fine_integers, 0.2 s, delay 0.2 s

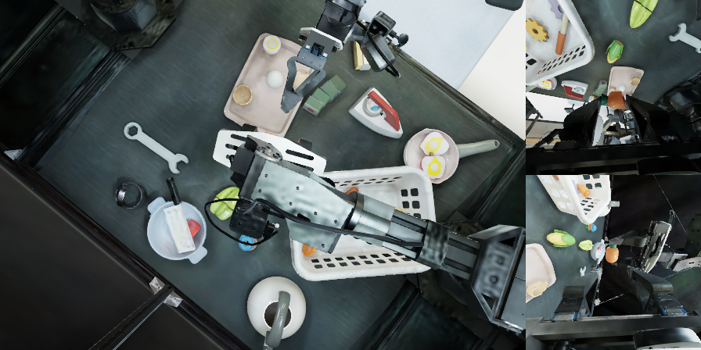R 11 -24 236, 90 23 -38, 35 17 92, 47. L 68 1 207, -29 -10 -95, 39 -92 -2, 45. Camera 159 42 757, -7 -5 -100, -62 78 0
1138,-2364,23588,12455,17425,11033,4734,6825,83,20661,30075,6099,-4749,4524

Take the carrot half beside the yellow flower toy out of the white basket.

1137,-2361,23581,12447,17430,11042,4646,6857,32,21116,29941,6072,-4724,0
